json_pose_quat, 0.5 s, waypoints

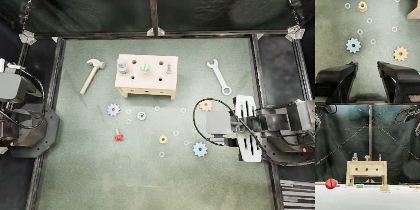R -10 -213 158, -1 26 -97, 100 0 -1, 32. L 42 293 241, -1 -29 -96, 100 1 -1, 48. Camera -58 -45 645, 25 5 -97, 2 -100 -5
{"right": {"position": [-0.010, -0.213, 0.158], "rotation": [0.096, -0.702, -0.700, -0.087], "gripper": 0.032}, "left": {"position": [0.042, 0.293, 0.241], "rotation": [0.098, 0.695, 0.705, -0.106], "gripper": 0.048}}

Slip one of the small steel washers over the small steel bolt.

{"right": {"position": [-0.023, -0.115, 0.073], "rotation": [0.125, -0.698, -0.698, -0.103], "gripper": 0.031}, "left": {"position": [0.000, 0.335, 0.260], "rotation": [0.070, 0.704, 0.702, -0.075], "gripper": 0.049}}
